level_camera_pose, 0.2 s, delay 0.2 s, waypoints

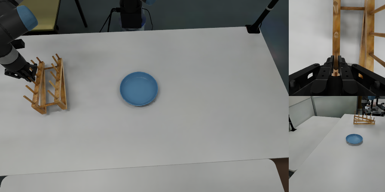R -509 709 419, -3 100 -1, 97 3 26, 9. Camera 864, 1 91 42, 100 -1 0
R373677355497600499597503526009

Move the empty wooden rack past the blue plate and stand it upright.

R371682355498600499597503524000
